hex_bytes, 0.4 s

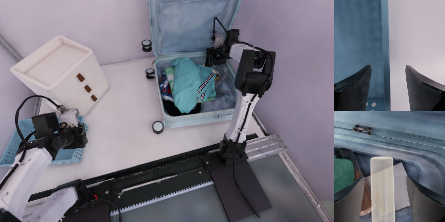R 266 633 739, -30 69 66, 93 7 35, 57. L -387 656 258, -7 81 58, 100 5 6, 45. Camera 720, 0 85 53, 100 0 0

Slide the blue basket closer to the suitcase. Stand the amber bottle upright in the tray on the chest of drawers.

77A81087A8017F980B52D8018058028067FB800FFF
